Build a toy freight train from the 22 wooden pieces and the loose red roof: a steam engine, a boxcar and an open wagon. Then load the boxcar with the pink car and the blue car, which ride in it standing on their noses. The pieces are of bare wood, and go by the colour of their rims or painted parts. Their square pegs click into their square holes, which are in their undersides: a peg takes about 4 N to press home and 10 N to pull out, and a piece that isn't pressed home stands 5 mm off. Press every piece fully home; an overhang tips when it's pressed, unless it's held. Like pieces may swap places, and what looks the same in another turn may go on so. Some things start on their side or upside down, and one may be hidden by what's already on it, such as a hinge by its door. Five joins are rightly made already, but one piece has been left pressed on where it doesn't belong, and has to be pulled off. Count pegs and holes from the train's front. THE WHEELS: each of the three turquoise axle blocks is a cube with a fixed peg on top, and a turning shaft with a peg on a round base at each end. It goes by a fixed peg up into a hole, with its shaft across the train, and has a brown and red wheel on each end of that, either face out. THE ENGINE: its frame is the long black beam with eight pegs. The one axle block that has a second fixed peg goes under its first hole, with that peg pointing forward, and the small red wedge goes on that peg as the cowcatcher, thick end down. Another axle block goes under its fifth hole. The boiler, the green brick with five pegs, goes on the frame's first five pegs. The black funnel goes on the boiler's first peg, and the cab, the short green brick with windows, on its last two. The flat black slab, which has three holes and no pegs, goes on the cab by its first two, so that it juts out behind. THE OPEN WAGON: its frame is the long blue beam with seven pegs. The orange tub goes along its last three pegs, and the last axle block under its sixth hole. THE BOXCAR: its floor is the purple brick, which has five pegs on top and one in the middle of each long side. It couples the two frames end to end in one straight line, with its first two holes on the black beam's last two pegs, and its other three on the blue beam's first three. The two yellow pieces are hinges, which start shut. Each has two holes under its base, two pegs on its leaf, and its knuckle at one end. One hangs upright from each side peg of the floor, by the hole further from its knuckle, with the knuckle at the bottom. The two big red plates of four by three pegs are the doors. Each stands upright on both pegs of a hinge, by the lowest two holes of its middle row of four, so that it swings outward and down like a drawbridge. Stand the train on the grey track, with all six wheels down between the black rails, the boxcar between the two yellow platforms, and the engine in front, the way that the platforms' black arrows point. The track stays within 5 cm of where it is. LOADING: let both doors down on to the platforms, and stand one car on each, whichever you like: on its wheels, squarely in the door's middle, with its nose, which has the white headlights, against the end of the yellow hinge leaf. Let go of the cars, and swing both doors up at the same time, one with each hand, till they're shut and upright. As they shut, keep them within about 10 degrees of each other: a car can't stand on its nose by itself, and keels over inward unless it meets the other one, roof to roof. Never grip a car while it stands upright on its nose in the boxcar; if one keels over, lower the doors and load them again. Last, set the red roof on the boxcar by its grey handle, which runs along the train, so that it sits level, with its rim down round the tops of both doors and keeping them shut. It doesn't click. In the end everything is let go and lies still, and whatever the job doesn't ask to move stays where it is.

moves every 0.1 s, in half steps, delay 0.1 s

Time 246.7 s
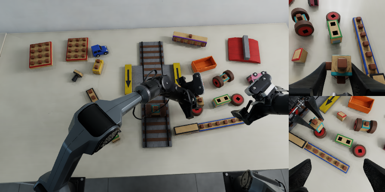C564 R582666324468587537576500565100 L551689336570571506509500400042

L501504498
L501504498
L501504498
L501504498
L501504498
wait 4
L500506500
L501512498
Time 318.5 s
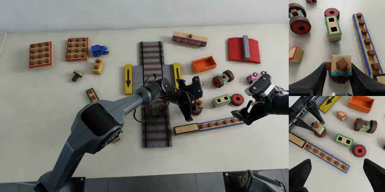C564 R582666324468587537576500565100 L551693336571570506508501400042

L496506498
L496506498
L496506498
L497506501
L497506501
L497506501
L493476492495494504490
L488446485493488510490
L480446478491476518490
L482450475490468520490
L483462476493462519490
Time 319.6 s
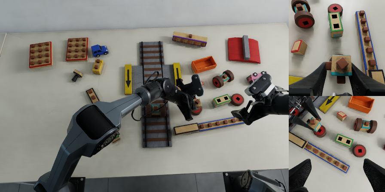C564 R582666324468587537576500565100 L547688334562578510519498402042

L482472482494458517490
L484474492499454511490
L486470502503452506490
L494468508507452499490
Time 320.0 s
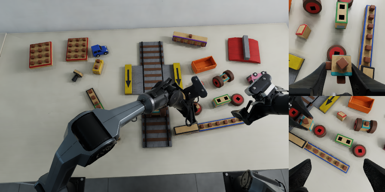C564 R582666324468587537576500565100 L542687332546586523544500410042

L501466512511450497490
L509466514514452491490
L515468515515452485490
L524468515515456479490
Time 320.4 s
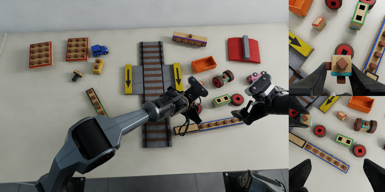C564 R582666324468587537576500565100 L541686334538584539565506424042

L530470511517460475490
L529474506513472480490
L528484503507482481490
L527492500506488485490
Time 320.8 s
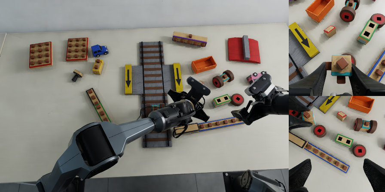C564 R582666324468587537576500565100 L544684335536578552578506438042

L528492499506490483490
L530492498506490483490
L531490496506490483490
L524490497502494488490
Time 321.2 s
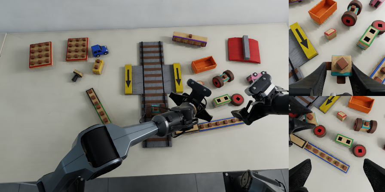C564 R582666324468587537576500565100 L546685336536574557583504444042

L520488497501498489490
L515484497502502492490
L514482498501502494490
L514484498501502494490
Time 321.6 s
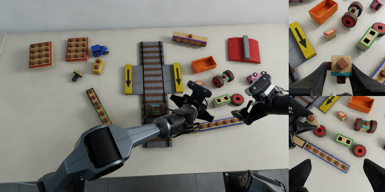C564 R582666324468587537576500565100 L547686336536573558584503445042

L513484496501502494490
L513484497501502494490
L513484496501502494490
L513484496501502494490
L513484496501502494490
L513484496501502494490
L513484496499502493490
L513486496499502493490
L513484496501502494490
L513484496
L513486496
L513486496
L513486496
L513486496
L512486495
